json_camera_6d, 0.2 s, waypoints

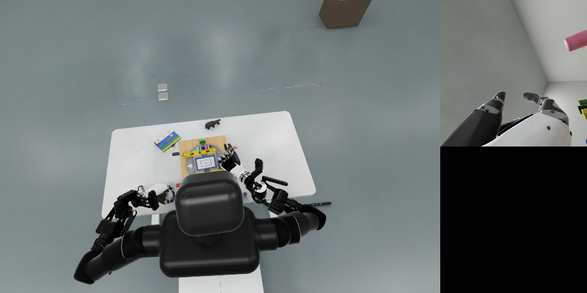R 34 -9 1064, -28 -95 -12, -51 4 86, 25, tips -3 143 198, -3 171 212, -20 118 166, -41 123 160, -62 131 156. L -236 263 1147, 71 51 49, 25 -83 50, 18, tips 13 122 200, 15 161 215, 27 115 170, 49 119 164, 70 124 158. Camera 1151, -1 -49 -87
{"right": {"position": [0.034, -0.009, 1.064], "rotation": [0.811, -0.301, 0.502, -0.514, 0.044, 0.857], "gripper": 0.025, "thumb": [-0.003, 0.143, 0.198], "index": [-0.003, 0.171, 0.212], "middle": [-0.020, 0.118, 0.166], "ring": [-0.041, 0.123, 0.160], "little": [-0.062, 0.131, 0.156]}, "left": {"position": [-0.236, 0.263, 1.147], "rotation": [-0.658, 0.228, 0.718, 0.252, -0.831, 0.495], "gripper": 0.018, "thumb": [0.013, 0.122, 0.200], "index": [0.015, 0.161, 0.215], "middle": [0.027, 0.115, 0.170], "ring": [0.049, 0.119, 0.164], "little": [0.070, 0.124, 0.158]}}

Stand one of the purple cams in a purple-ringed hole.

{"right": {"position": [0.034, -0.009, 1.064], "rotation": [0.811, -0.300, 0.502, -0.514, 0.042, 0.856], "gripper": 0.030, "thumb": [-0.003, 0.144, 0.197], "index": [-0.003, 0.171, 0.212], "middle": [-0.019, 0.118, 0.166], "ring": [-0.041, 0.123, 0.160], "little": [-0.062, 0.131, 0.156]}, "left": {"position": [-0.236, 0.260, 1.142], "rotation": [-0.657, 0.230, 0.718, 0.251, -0.831, 0.496], "gripper": 0.000, "thumb": [0.013, 0.122, 0.200], "index": [0.015, 0.161, 0.215], "middle": [0.027, 0.115, 0.170], "ring": [0.049, 0.119, 0.164], "little": [0.070, 0.124, 0.158]}}
